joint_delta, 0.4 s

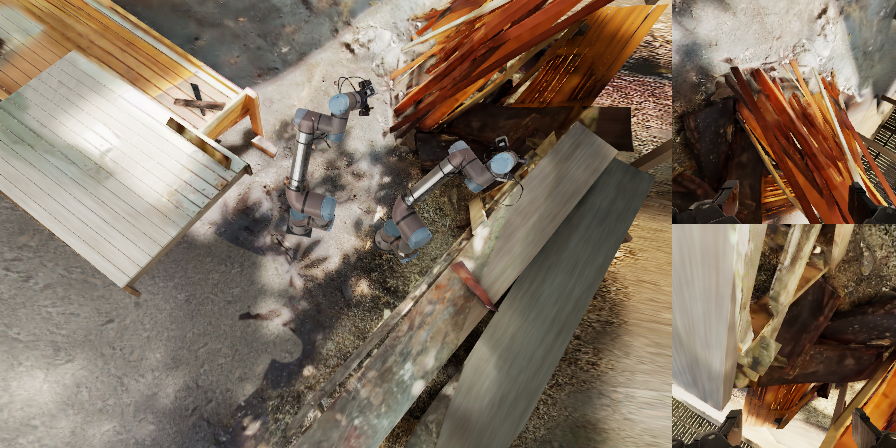R joints -141 -80 -46 -94 99 -39, 200 -664 477, 61 -48 -63, 27 87 -41, 88. L joints -96 -77 -50 -90 68 73, 369 6 497, 70 -46 -55, 68 21 70, 87. Camera -804 84 1822, 37 -1 -93, 16 -98 8

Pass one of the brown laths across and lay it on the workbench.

R502500501499500499499 L534494503488497492501
